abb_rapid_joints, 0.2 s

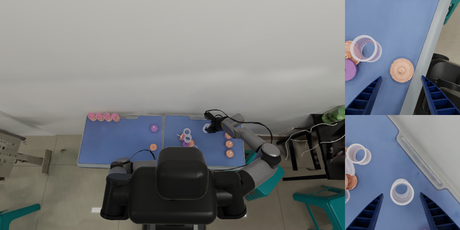R joints -40 -64 54 -86 103 -47 67, 416 -261 105, 25 29 -92, 75 -66 0, 65. L joints -27 19 -76 -101 -167 -59 -104, 180 -112 44, 16 -47 -87, -95 -32 0, 71. Camera 19 -4 1364, 36 0 -93, -1 -100 -1
T_ROB_R: MoveAbsJ [-40.2,-63.5,54.2,-86.5,102.9,-46.9,67.0], vmax, fine, tool0;
T_ROB_R: g_MoveTo 65.3;
T_ROB_L: MoveAbsJ [-27.3,19.4,-76.1,-101.5,-166.8,-59.1,-104.0], vmax, fine, tool0;
T_ROB_L: g_MoveTo 70.9;

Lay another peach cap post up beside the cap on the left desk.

T_ROB_R: g_MoveTo 65.7;
T_ROB_L: MoveAbsJ [-27.7,16.7,-76.7,-94.5,-166.6,-54.4,-102.7], vmax, fine, tool0;
T_ROB_L: g_MoveTo 71.4;
